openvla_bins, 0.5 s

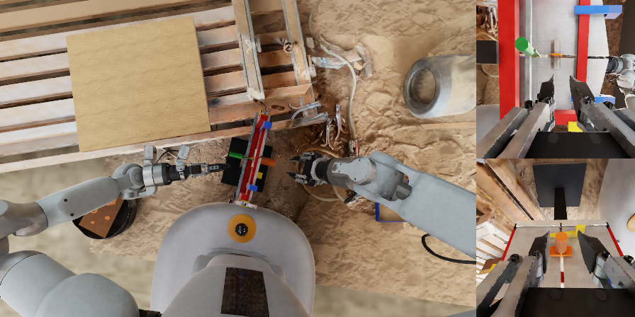R 155 25 846, -44 -4 90, -27 96 -9, 35. L -34 23 866, 99 -12 6, 5 -8 -100, 19. Camera 1233, 0 -8 -100

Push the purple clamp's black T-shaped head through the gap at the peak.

179 143 152 127 127 151 100 83 129 120 128 128 128 56
